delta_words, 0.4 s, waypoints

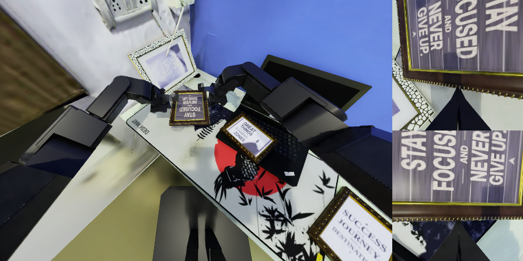R 67 446 410, -37 93 3, -7 -6 100, 0. L -140 445 393, 35 88 32, -2 35 -94, 0. Base. Camera 494, -1 86 50, 100 1 0

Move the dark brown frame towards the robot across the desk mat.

R left 13 down 12 near 50 tipnear 3 cw 3 L left 14 down 2 near 27 tipnear 1 cw 5 B500500500
